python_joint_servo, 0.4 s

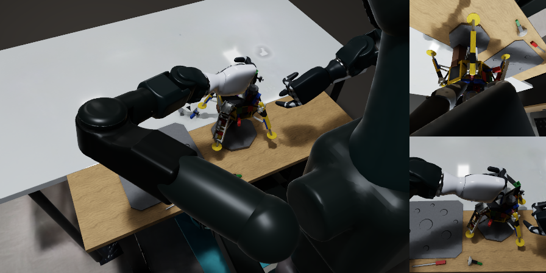R joints -96 -68 109 -31 -99 0 -16, 366 -105 237, 48 45 -75, -64 77 4, 30, tips -30 56 214, -22 102 208, -28 67 143, -46 80 131, -69 89 130. L joints -86 45 -87 -5 105 -2 30, 464 -32 278, 60 -63 -50, -71 -71 4, 28, tips 7 69 218, 1 117 214, 16 73 153, 34 84 140, 58 94 142. Camera -140 383 901, 56 -28 -78, -45 -89 0
right.servo_j([-1.674, -1.191, 1.906, -0.539, -1.728, -0.007, -0.286])
right.gripper.move(0.030)
right.move_thumb(-0.030, 0.056, 0.214)
right.move_index(-0.022, 0.102, 0.208)
right.move_middle(-0.028, 0.067, 0.143)
right.move_ring(-0.046, 0.080, 0.131)
right.move_little(-0.069, 0.089, 0.130)
left.servo_j([-1.499, 0.784, -1.527, -0.095, 1.829, -0.032, 0.528])
left.gripper.move(0.028)
left.move_thumb(0.007, 0.069, 0.218)
left.move_index(0.001, 0.117, 0.214)
left.move_middle(0.016, 0.073, 0.153)
left.move_ring(0.034, 0.084, 0.140)
left.move_little(0.058, 0.094, 0.142)

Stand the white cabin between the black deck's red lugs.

right.gripper.move(0.036)
right.move_thumb(-0.030, 0.057, 0.214)
right.move_index(-0.022, 0.101, 0.208)
left.servo_j([-1.530, 0.763, -1.533, -0.065, 1.796, -0.073, 0.548])
left.gripper.move(0.000)
